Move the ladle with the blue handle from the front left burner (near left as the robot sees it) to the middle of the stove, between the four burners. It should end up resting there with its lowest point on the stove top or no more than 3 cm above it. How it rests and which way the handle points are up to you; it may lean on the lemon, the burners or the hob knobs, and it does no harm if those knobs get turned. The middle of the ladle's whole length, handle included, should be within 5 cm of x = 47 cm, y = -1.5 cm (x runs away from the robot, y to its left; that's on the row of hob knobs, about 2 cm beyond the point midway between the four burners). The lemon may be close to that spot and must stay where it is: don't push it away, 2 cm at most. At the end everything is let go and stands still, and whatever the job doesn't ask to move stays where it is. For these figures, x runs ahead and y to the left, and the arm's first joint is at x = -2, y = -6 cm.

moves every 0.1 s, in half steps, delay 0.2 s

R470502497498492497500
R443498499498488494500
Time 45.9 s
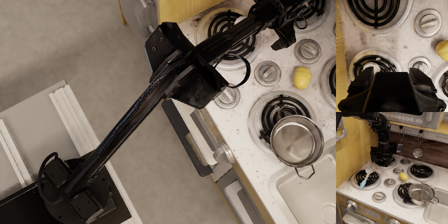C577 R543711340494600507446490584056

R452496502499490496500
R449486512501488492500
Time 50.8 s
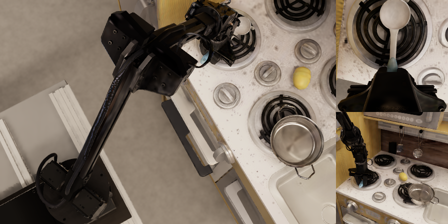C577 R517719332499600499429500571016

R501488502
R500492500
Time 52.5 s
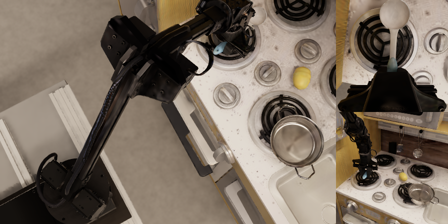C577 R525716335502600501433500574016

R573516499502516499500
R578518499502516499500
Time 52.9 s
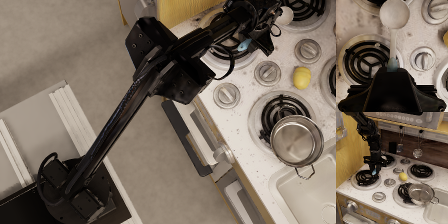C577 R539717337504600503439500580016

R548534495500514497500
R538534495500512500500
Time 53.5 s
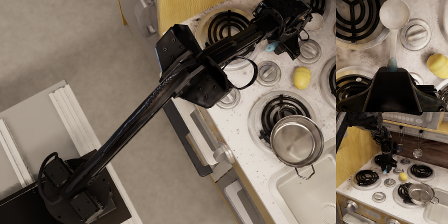C577 R550723337506600504448500585016

R508522497
R506522498
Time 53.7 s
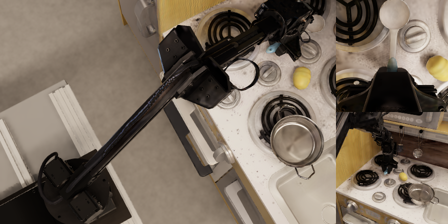C577 R551725337505600504448500586016

R506520498
R508518497
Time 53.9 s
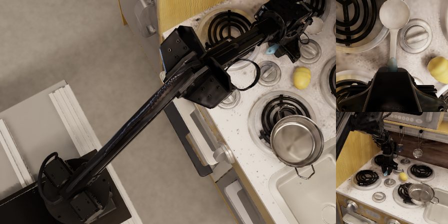C577 R551726337505600503448500586016

R506518498
R507512500
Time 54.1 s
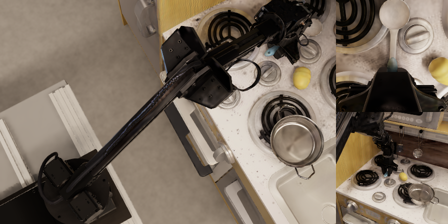C577 R551728337504600503448500586016

R504510499
R503510498
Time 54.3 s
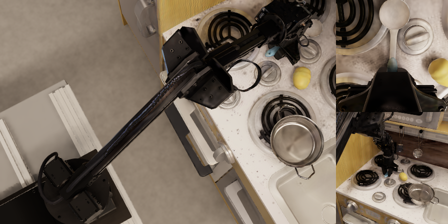C577 R551728337505600503449500586016

R503508500
R503508500
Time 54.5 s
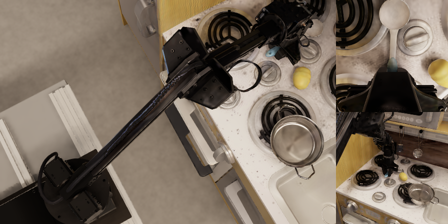C577 R551728337505600503449500586016

R503508498
R502508499
R502506499
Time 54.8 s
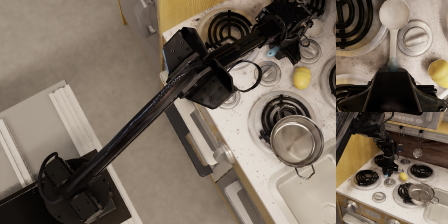C577 R551728337505600503449500586016

R500504500
hold
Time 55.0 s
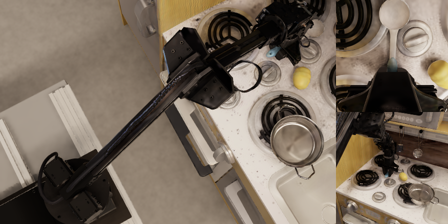C577 R552728337505600503449500586016

hold
hold
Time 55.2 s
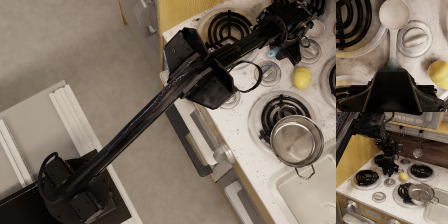C577 R552729337505600503449500586016

R499502498500500500514
R500500500500500500514
R500500500500500500509
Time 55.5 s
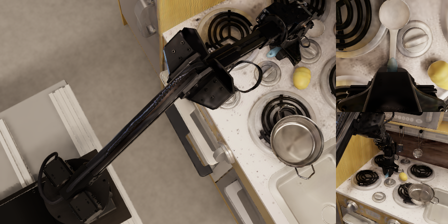C577 R552729337505600503449500586019

hold
hold
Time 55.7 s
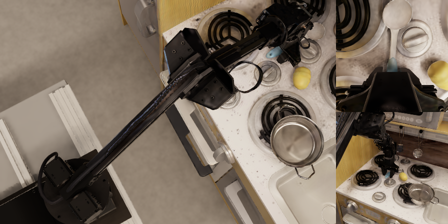C577 R552729337505600503449500586029

hold
hold
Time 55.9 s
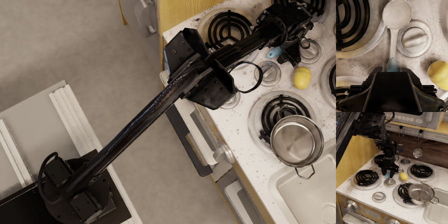C577 R552729337505600503449500586029

R500482500
R501466502
R497442500
R494424499
R490420497500500497526
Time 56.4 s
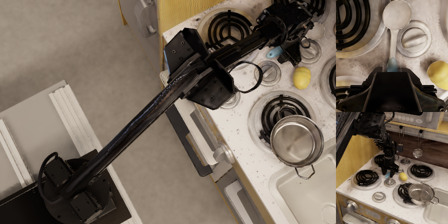C577 R552728337505600503449500586029

R487430492502500499526
R489456495500500500513
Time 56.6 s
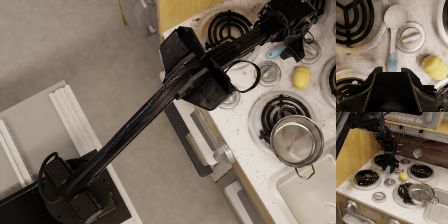C577 R552721336506600504450500586036

R497476500
R497490500
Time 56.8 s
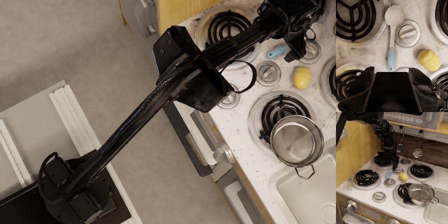C577 R551715336506600504450500586054

R497494500
R497494500
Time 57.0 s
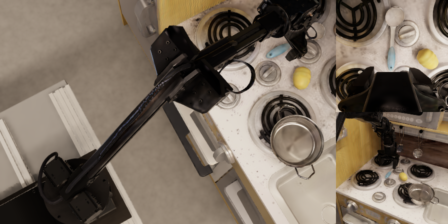C577 R551714336506600504450500586055

R498494497
R499494498
R500496500
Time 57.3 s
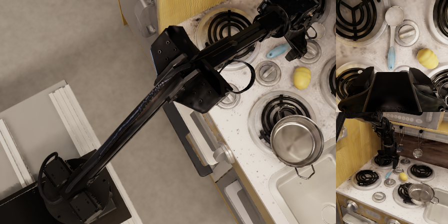C577 R551714335506600504450500586055

hold
hold
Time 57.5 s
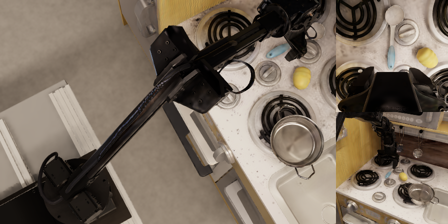C577 R550714335506600504450500586055

hold
hold
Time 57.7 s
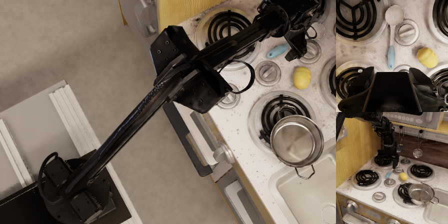C577 R550714335506600504450500586055

hold
hold
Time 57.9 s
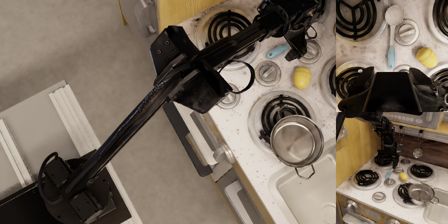C577 R550714335506600504450500586055

hold
hold
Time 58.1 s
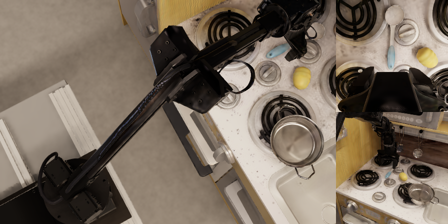C577 R550714335506600504450500586055

hold
hold
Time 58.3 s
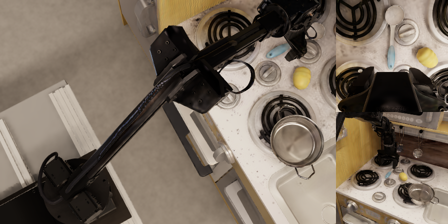C577 R550714335506600503450500586055

hold
hold
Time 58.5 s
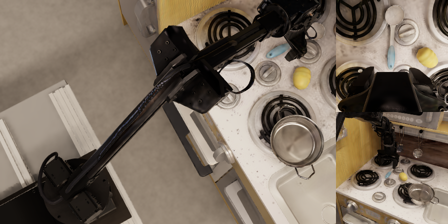C577 R550714335506600503450500586055

done
